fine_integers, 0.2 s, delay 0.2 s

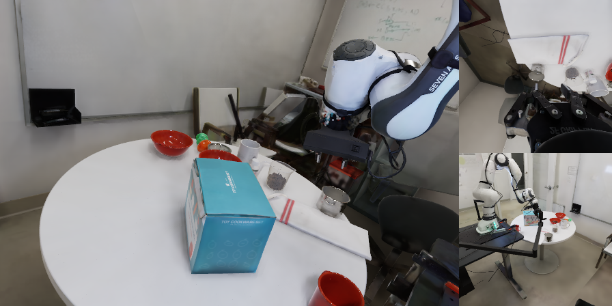R 481 -224 223, 4 -53 -84, 94 31 -15, 61. Camera 247 504 504, 57 -70 -42, -69 -69 22
48090,-22396,22311,15507,22314,-6110,6098

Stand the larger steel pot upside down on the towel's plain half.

47538,-26686,17604,15747,20721,-6442,6165
